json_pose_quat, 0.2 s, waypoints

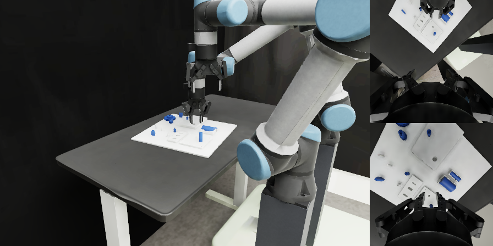R 480 77 88, -1 0 -100, -69 -72 0, 33. L 326 254 288, -4 1 -100, -67 -74 2, 85. Camera -154 1055 527, 54 -76 -37, -81 -58 0
{"right": {"position": [0.480, 0.077, 0.088], "rotation": [0.001, 0.927, -0.374, -0.003], "gripper": 0.033}, "left": {"position": [0.326, 0.254, 0.288], "rotation": [0.004, 0.933, -0.359, -0.021], "gripper": 0.085}}

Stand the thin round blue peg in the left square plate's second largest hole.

{"right": {"position": [0.500, 0.060, 0.088], "rotation": [0.001, 0.934, -0.358, -0.003]}}
